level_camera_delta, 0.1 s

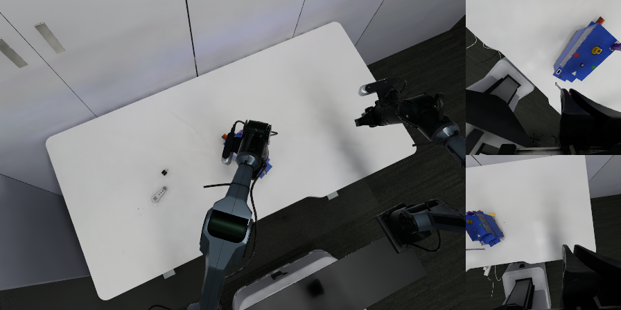R 408 951 379, -10 95 30, 94 -1 34, 16. L 100 1043 262, 11 99 -9, 22 6 97, 6. Camera 1229, 2 96 27, 100 -2 0

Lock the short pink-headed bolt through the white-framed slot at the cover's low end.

R504501501500501499501 L503494503511520511494
